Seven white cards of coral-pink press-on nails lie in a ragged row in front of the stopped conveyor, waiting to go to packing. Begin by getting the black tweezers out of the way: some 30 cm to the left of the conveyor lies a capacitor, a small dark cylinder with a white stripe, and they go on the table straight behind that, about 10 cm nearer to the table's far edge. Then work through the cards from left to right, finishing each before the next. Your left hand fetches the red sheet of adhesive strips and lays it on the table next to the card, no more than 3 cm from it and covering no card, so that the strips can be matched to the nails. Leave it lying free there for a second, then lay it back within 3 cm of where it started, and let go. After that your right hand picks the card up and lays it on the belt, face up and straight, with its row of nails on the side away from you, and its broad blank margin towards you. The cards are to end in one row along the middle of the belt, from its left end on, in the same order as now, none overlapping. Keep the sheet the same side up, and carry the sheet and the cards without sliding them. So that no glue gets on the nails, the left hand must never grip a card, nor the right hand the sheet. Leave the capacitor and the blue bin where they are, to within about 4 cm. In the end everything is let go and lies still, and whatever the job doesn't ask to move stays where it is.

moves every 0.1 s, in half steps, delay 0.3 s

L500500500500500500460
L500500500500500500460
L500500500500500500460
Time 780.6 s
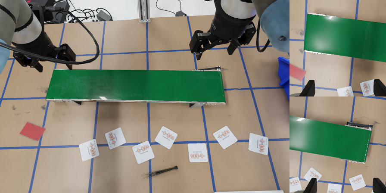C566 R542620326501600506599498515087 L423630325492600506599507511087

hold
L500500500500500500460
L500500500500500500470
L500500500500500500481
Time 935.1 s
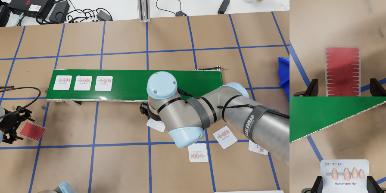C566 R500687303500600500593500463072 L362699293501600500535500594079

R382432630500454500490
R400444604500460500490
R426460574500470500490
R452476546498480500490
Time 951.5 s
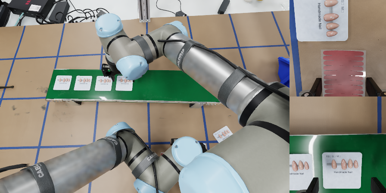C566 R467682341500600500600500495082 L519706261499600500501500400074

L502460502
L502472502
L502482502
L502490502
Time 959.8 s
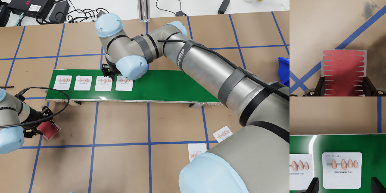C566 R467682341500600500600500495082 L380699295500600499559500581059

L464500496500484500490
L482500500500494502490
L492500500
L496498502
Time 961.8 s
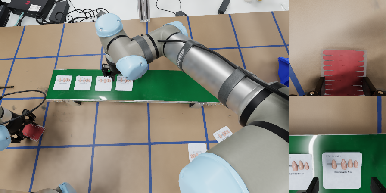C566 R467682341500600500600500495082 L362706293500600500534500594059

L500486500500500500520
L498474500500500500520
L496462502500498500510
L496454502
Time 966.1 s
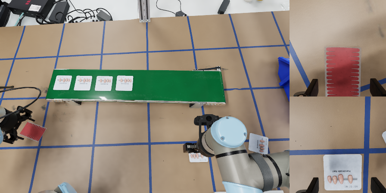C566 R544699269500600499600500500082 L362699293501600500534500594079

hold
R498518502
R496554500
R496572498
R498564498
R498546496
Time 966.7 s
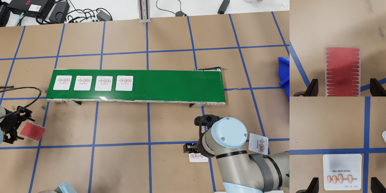C566 R544699269500600500600500500082 L362699293501600500534500594079

R498526498
R498514498
R500508498
R500504498
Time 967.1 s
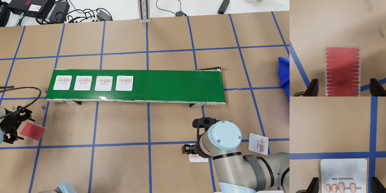C566 R544707269500600500600500500082 L362699293501600500534500594079

hold
hold
hold
hold
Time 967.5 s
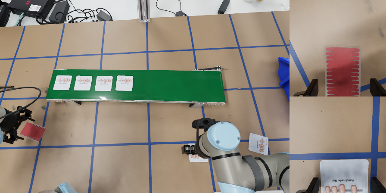C566 R544708269500600500600500500082 L362699293501600500534500594079

R500500500500498500480
R500500500500498500480
R500500500500498500480
hold
R500500500500500500491
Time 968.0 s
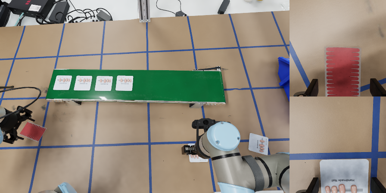C566 R544708269500600500600500501082 L362699293500600500534500594079

R500500500500500500491
R500488502500500500491
R500476502
R500464502
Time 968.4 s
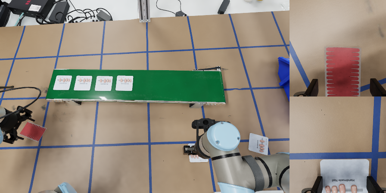C566 R544708269500600500600500501072 L362699293500600500534500594079

R500456502
R500452502
R500462502502460500490
R500474502502418500490
R500484502500378500490
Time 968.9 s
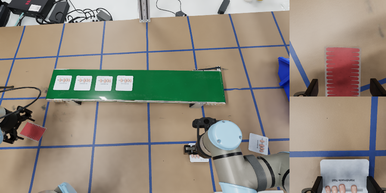C566 R544704269500600499600500501072 L362699293500600500534500594079

R500492502500352500490
R500494502500338500490
R500496502500332500490
R500498502500330500490
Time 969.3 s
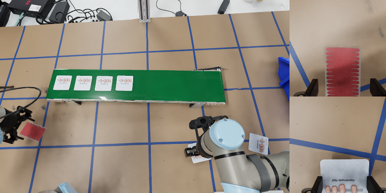C566 R544701269500600500593500536072 L362699293500600500534500594079

R500500502500328500490
R500500502500328500490
R500500502500328500490
R500500502500370500490
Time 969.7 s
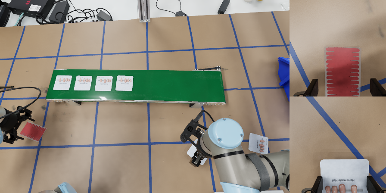C566 R544701269500600500547500588072 L362699293500600500534500594079

R500498502500412500490
R500498502500450500490
R500498502502476500490
R500498502502488500490
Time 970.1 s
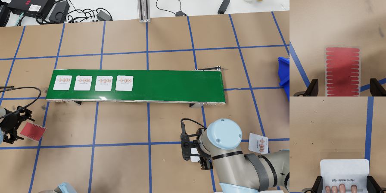C566 R544701269500600500485501599072 L362699293500600500534500594079

R498496510502492500490
R488488530500486500490
R474476558500474500490
R456460594500458500490
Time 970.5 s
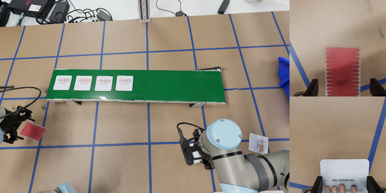C566 R544700270500600500475500597072 L362699293500600500534500594079

R434448628500442500490
R413436658500426500490
R391430680500414500490
R371426692500404500490
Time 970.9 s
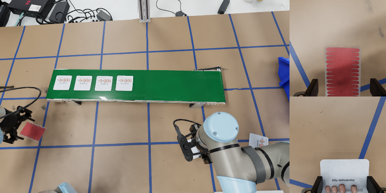C566 R540697277500600500461500592072 L362699293500600500534500594079

R355428696500398500490
R341432693500394500490
R335438681498394500490
R333446663498400500490
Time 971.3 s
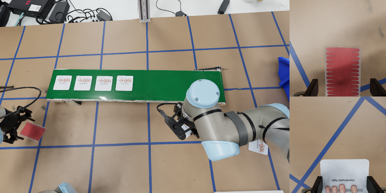C566 R527688299500600500430500571072 L362699293500600500534500594079

R338454641500408500490
R354464616500418500490
R376472590500432500490
R408482564500450500490
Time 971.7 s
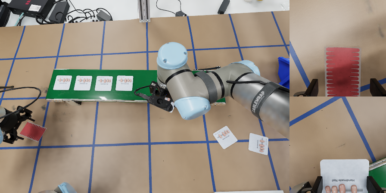C566 R507681321500600500406500534072 L362699293500600500534500594079

R440490540500470500490
R464496522500484500490
R482498512500494500490
R492500506
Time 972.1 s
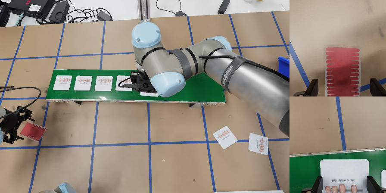C566 R493677331500600500400500507072 L362699293500600500534500594079

R496500504
hold
hold
R500528518
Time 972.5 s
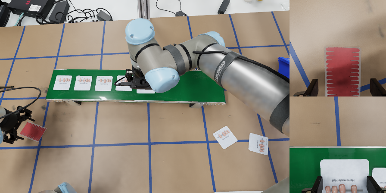C566 R491677333500600501400500503072 L362699293500600500534500594079

R502576548
R504600564
R504588556
R504562540
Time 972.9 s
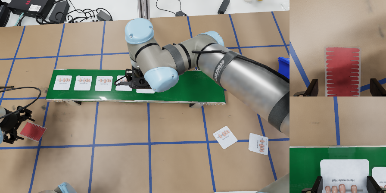C566 R491679334500600500400500504072 L362699293500600500534500594079

R502536522
R502516512
R502508506
R502502504
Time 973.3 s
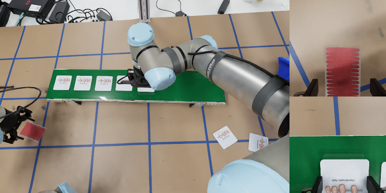C566 R491688340500600500400500505072 L362699293500600500534500594079

hold
hold
R500498500500500500514
R500498498500500500511
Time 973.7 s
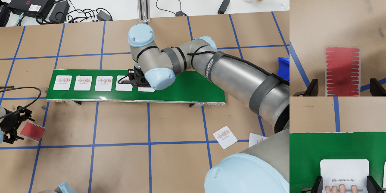C566 R491690341500600500400500505072 L362699293500600500534500594079

R500486498500500500511
R500474498500500500511
R500462498500500500506
R500454500
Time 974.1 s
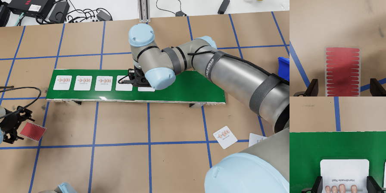C566 R491690341500600500400500504074 L362699293500600500534500594079

R498450500
R498462500
R498472500
R500484500
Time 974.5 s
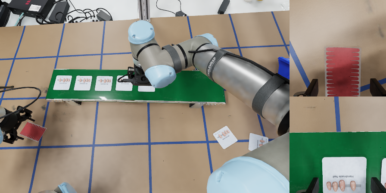C566 R491686341500600500400500504082 L362699293500600500534500594079

R500490498
R500494498
R500496498
hold
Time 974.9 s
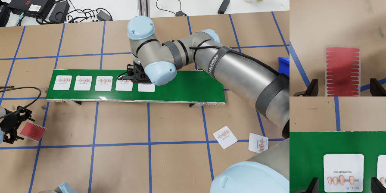C566 R491683341500600500400500504083 L362699293500600500534500594079

hold
hold
hold
hold
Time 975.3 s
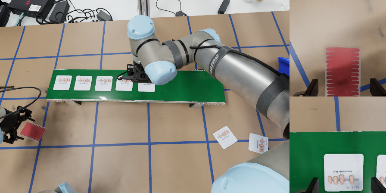C566 R491682341500600500400500504083 L362699293501600500534500594079

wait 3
R518496506500504500500
R574484516498516500500
R654468527498536500500
R746450529498556500500
R716456523498550500500
R774448507500564500500
R706462497500550500500
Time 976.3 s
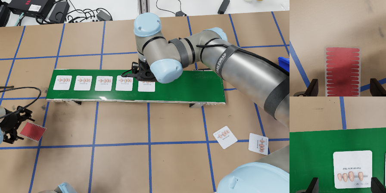C566 R503680343500600500401500513083 L362699293501600500534500594079

R760456475500566500500
R700468475500550500500
R750462447498566500500
R780462417498578500500
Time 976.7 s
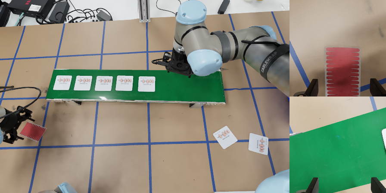C566 R529675345500600500406500534083 L362699293501600500534500594079

R728470425498564500500
R736474401500572500500
R716480389500570500500
R696486385500568500500
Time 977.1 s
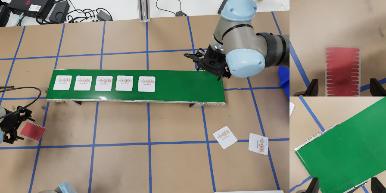C566 R563670338500600499421501561083 L362699293501600500534500594079

R656490399500556500500
R604496428500538500500
R560498456500522500500
R530500476500512500500
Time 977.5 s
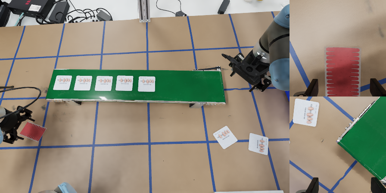C566 R585667327500600499438501579083 L362699293501600500534500594079

R514500488
R506500496
hold
hold
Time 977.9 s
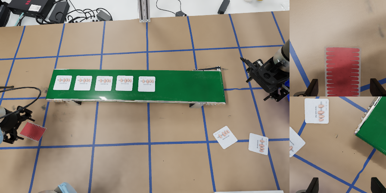C566 R595667320500600499449501586083 L362699293501600500534500594079

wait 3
L498516500
L498548500500502500500
L498564498
L500558498
L500542498
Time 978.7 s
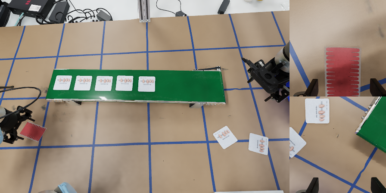C566 R595667320500600499449501586083 L362700294500600500534500594079

L500524498
L500514498
L500506498
hold
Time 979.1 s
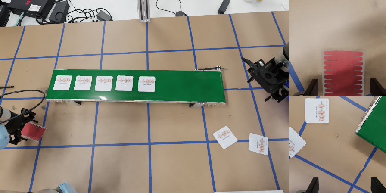C566 R595667320500600499449501586083 L362706294500600500534500594079

hold
hold
hold
L500498500500500500471
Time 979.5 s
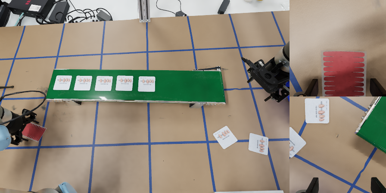C566 R595667320500600499449501586083 L362707293501600500534500594079

L500500500500500500471
L500500500500500500471
hold
L500500502500500500486
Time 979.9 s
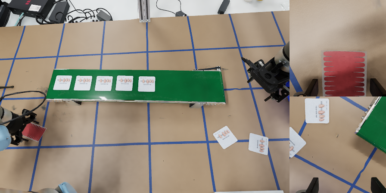C566 R595667320500600499449501586083 L362707293501600500534500594079

L500500500500500500491
L500500500500500500491
L500500500500500500491
L500488500
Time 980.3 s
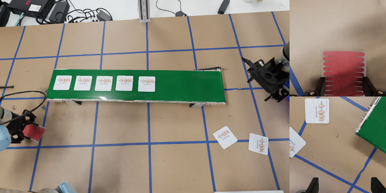C566 R595667320500600499449501586083 L362707293501600499534500594059

L500476500
L500464502
L500456502
L500452502
L500462502
L500474500
L500484500
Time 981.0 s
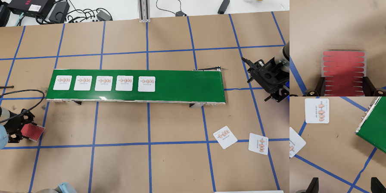C566 R595667320500600499449501586083 L362704293501600499534500594059

L500492500
L500496500
hold
hold
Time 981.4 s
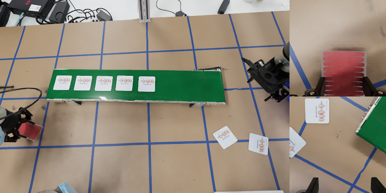C566 R595667320500600499449501586083 L362700293501600499534500594059

L514498504500506502490
L554498512500518500490
L614496518500538500490
L680494517500558500490
L736492507500578500490
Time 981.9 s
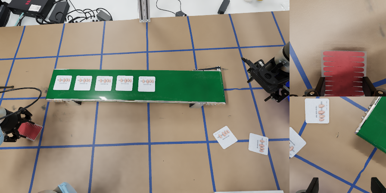C566 R595667320500600499449501586083 L362700293500600500535500594059

L774492487500590500490
L718494481500572500490
L720494463498574500490
L706494447498572500490
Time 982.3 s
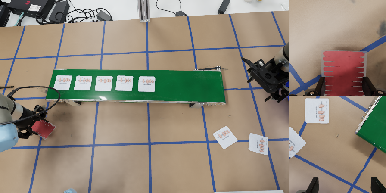C566 R595667320500600499449501586083 L381699296500600500554500584059

L694496439498570500490
L658498441498558500490
L608500456500540500490
L564500470500524500490
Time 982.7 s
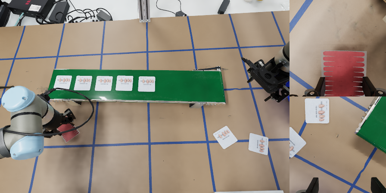C566 R595667320500600499449501586083 L408697293500600500578500563059

L532502482500512500490
L516502490500506500490
L506502494
L504502496
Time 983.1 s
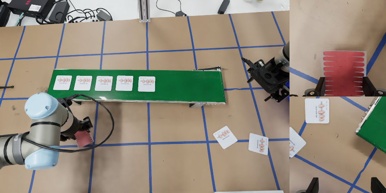C566 R595667320500600499449501586083 L424697287500600499589500546059

hold
hold
hold
hold
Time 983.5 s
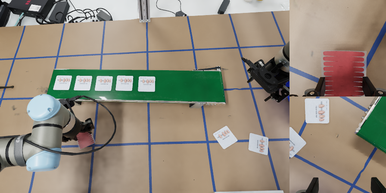C566 R595667320500600499449501586083 L425697287500600499589500545059

L506498506500504500490
L526494522500514500490
L562488542500532500490
L608482566500552498490
L662480581500572498490
L720480587500592500490
L778484581500606500490
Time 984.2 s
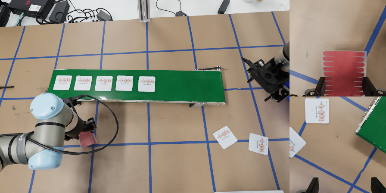C566 R595667320500600499449501586083 L430696289500600499593500537059

L730488557500586500490
L768494535500592500490
L700498517500568500490
L748504495500580500490
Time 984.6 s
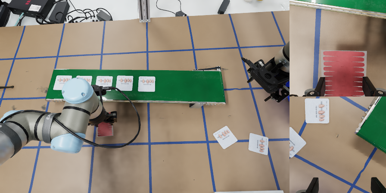C566 R595667320500600499449501586083 L456694300500600500600500500059

L794510465500592500490
L746510463500576500490
L780516431500584500490
L706514439500562500490
